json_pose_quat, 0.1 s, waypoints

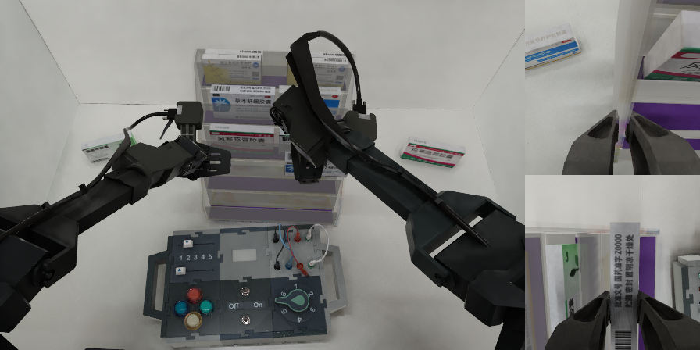R 416 -81 228, 17 -28 -94, -98 2 -19, 20. L 440 154 150, 48 -2 -88, -2 -100 2, 4. Camera 14 7 862, 49 2 -87, 3 -100 0
{"right": {"position": [0.416, -0.081, 0.228], "rotation": [0.035, 0.681, -0.713, 0.165], "gripper": 0.020}, "left": {"position": [0.440, 0.154, 0.150], "rotation": [0.011, 0.968, -0.006, 0.250], "gripper": 0.004}}

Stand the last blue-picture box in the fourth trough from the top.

{"right": {"position": [0.422, -0.065, 0.225], "rotation": [0.021, 0.684, -0.708, 0.174], "gripper": 0.015}, "left": {"position": [0.437, 0.154, 0.148], "rotation": [0.007, 0.970, -0.011, 0.241], "gripper": 0.000}}
